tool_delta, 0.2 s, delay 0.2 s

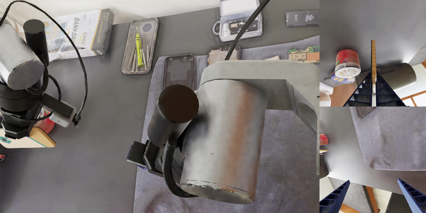R -193 557 152, -47 87 17, 81 50 -29, 103. L -570 612 301, -48 86 -16, -11 -25 -96, 8. Camera 722, -33 84 43, 93 37 0

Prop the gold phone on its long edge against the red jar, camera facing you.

R500500500500500500501 L494490518502498503492
